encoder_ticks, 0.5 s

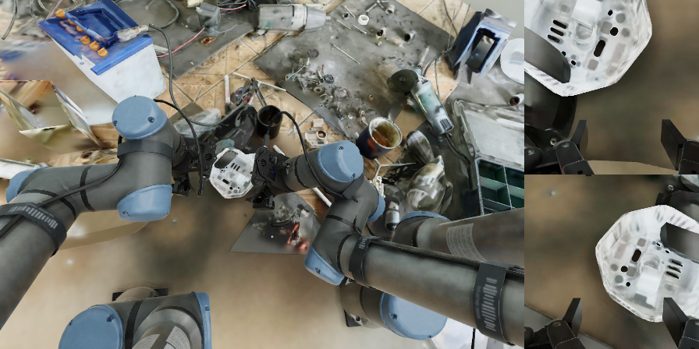R joints -35 -89 -148 -2 101 -20, 310 -3 94, 13 52 -84, 98 -22 2, 72. L joints -89 -79 -136 -54 84 103, 346 154 97, 1 -10 -99, -97 22 -4, 65. Camera 105 28 757, 34 -9 -94, -8 -99 7
1654,1036,362,2028,3199,1820,72,1041,1146,497,1436,3004,3223,65

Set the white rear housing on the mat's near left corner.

1460,921,636,1597,3345,1214,72,1101,1220,398,1521,2866,2880,64
